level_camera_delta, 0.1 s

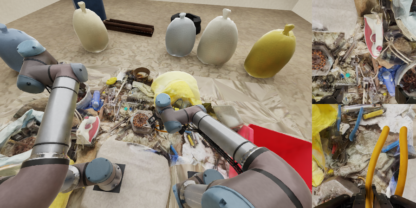R 50 787 437, 1 100 9, 2 9 -100, 13. L -455 554 535, 4 97 25, -99 0 15, 88. Camera 1051, 2 78 62, 100 -2 0

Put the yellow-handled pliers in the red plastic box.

R610456485494512501487 L500500500
